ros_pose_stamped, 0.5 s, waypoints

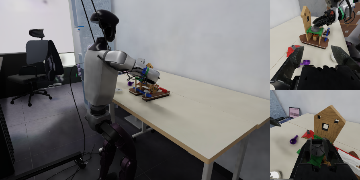R 328 59 139, 82 50 -27, 52 -85 -1, 26. L 276 213 141, 27 -90 -35, -96 -28 -1, 73. Camera -405 -848 424, 55 76 -33, 81 -59 0
right_pose: {position: {x: 0.3278, y: 0.0587, z: 0.1385}, orientation: {x: -0.768, y: -0.212, z: -0.581, w: 0.168}}
right_gripper: {position: 0.0256}
left_pose: {position: {x: 0.2759, y: 0.2132, z: 0.1411}, orientation: {x: 0.655, y: -0.494, z: 0.459, w: 0.340}}
left_gripper: {position: 0.0730}

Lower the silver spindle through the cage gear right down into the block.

right_pose: {position: {x: 0.3279, y: 0.0587, z: 0.1291}, orientation: {x: -0.766, y: -0.215, z: -0.583, w: 0.165}}
right_gripper: {position: 0.0139}
left_pose: {position: {x: 0.2760, y: 0.2131, z: 0.1412}, orientation: {x: 0.654, y: -0.494, z: 0.460, w: 0.341}}
left_gripper: {position: 0.0737}
